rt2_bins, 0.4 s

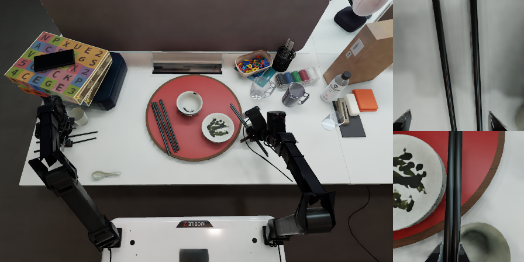R 403 -235 114, 54 31 -78, 49 -87 -1, 12. L 392 525 61, -1 28 -96, 99 10 2, 60. Camera 3 1 1024, 39 -2 -92, -2 -100 1

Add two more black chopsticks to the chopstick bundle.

0 137 173 130 128 128 124 255 131 141 124 127 129 139 80
